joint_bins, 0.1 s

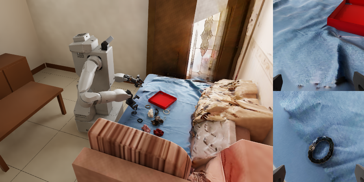R joints -61 -75 88 123 -73 -54 -4, 436 -238 85, 21 24 -95, 75 -66 0, 89. L joints -31 4 2 -127 3 25 0, 445 244 73, 94 0 -34, -1 -100 -2, 89. Torso joints -625. Base. Camera 783 -1669 1302, -18 81 -56, 98 21 0

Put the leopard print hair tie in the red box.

128 128 128 128 128 128 128 253 128 128 128 128 128 128 128 253 128 131 130 129
